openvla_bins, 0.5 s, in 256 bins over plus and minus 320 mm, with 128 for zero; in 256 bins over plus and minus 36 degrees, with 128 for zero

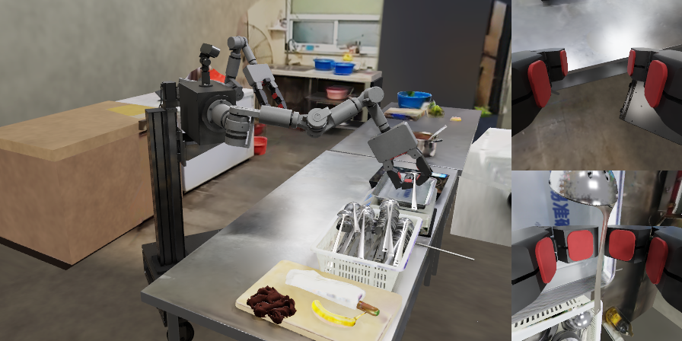R 695 78 1926, 51 86 9, 75 -40 -52, 0. L 115 -343 2546, 42 90 -15, -72 22 -66, 106. Base. Camera 900, 0 -94 -34

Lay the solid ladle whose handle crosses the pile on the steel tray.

127 128 129 128 128 128 103 128 128 128 128 128 128 255 128 128 128
